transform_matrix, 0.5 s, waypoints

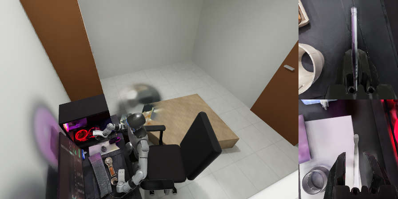R 344 -226 77, 68 -12 -72, -16 -99 0, 26. L 221 195 12, -14 -55 -82, -97 26 -1, 7. Camera 188 689 1372, -29 -67 -69, -92 40 0
right matrix: 0.715 -0.163 0.680 0.344 -0.115 -0.987 -0.115 -0.226 0.690 0.004 -0.724 0.077; gripper: 0.026
left matrix: -0.215 -0.966 -0.142 0.221 -0.793 0.258 -0.552 0.195 0.570 -0.007 -0.822 0.012; gripper: 0.007

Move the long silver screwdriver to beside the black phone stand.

right matrix: 0.714 -0.163 0.681 0.344 -0.116 -0.987 -0.114 -0.226 0.691 0.003 -0.723 0.077; gripper: 0.027
left matrix: -0.213 -0.965 -0.155 0.215 -0.798 0.263 -0.542 0.199 0.564 0.009 -0.826 0.034; gripper: 0.000
